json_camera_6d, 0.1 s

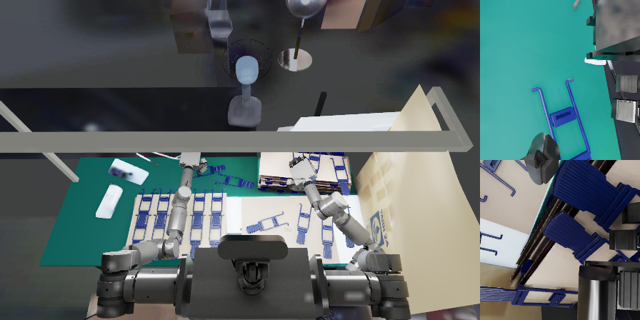R 308 87 1346, 39 43 82, -20 90 -38, 77, tips -58 -47 147, -86 -145 147, -51 -145 140, -6 -90 64. L -243 28 1509, 2 61 79, -42 -71 56, 75, tips -58 71 137, -72 153 129, -52 182 130, -11 105 33. Camera 1370, -1 -55 -84
{"right": {"position": [0.308, 0.087, 1.346], "rotation": [0.901, 0.015, -0.434, -0.200, 0.902, -0.383], "gripper": 0.077, "thumb": [-0.058, -0.047, 0.147], "index": [-0.086, -0.145, 0.147], "middle": [-0.051, -0.145, 0.140], "ring": [-0.006, -0.090, 0.064]}, "left": {"position": [-0.243, 0.028, 1.509], "rotation": [-0.905, 0.348, -0.244, -0.424, -0.710, 0.562], "gripper": 0.075, "thumb": [-0.058, 0.071, 0.137], "index": [-0.072, 0.153, 0.129], "middle": [-0.052, 0.182, 0.130], "ring": [-0.011, 0.105, 0.033]}}

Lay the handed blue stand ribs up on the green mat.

{"right": {"position": [0.282, 0.083, 1.330], "rotation": [0.916, -0.010, -0.401, -0.154, 0.915, -0.374], "gripper": 0.076, "thumb": [-0.058, -0.047, 0.147], "index": [-0.086, -0.144, 0.146], "middle": [-0.051, -0.145, 0.140], "ring": [-0.006, -0.090, 0.064]}, "left": {"position": [-0.206, 0.022, 1.482], "rotation": [-0.970, 0.209, -0.126, -0.244, -0.784, 0.570], "gripper": 0.078, "thumb": [-0.058, 0.071, 0.137], "index": [-0.072, 0.152, 0.129], "middle": [-0.052, 0.182, 0.130], "ring": [-0.011, 0.105, 0.032]}}
